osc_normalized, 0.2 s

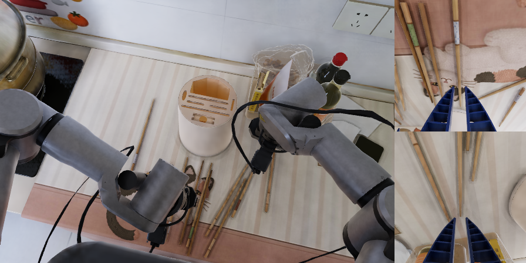R 482 -189 48, 8 -2 -100, 26 97 0, 17. L 289 30 47, 21 -1 -98, 2 100 0, 17. Camera 143 -61 875, 37 8 -93, 21 -98 0

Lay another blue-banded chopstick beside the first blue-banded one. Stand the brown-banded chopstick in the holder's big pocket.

[-0.002, 0.002, -0.052, 0.000, 0.000, 0.000, 0.67, -0.006, -0.007, -0.054, 0.000, 0.001, -0.004, 0.66]
